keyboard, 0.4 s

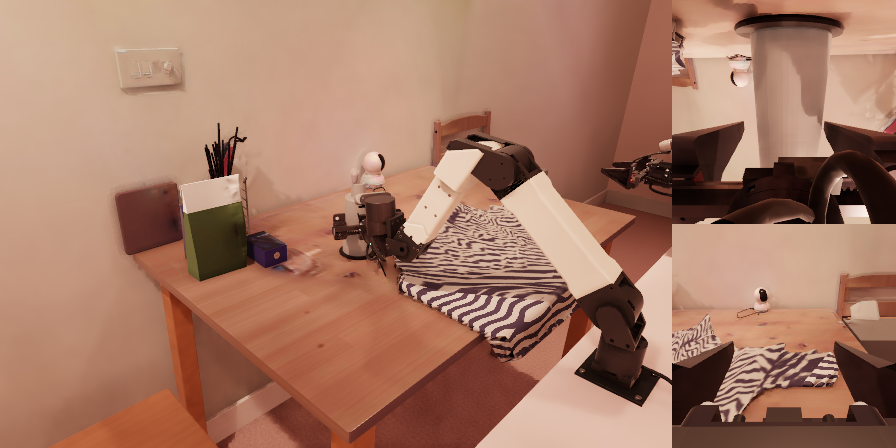R 709 332 1172, -71 5 70, 71 2 71, 88. L 61 424 1053, -21 11 97, -98 1 -21, 88. Camera 516, 0 39 92, 100 0 0

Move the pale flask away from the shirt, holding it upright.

L> a1 f1 w6 x41
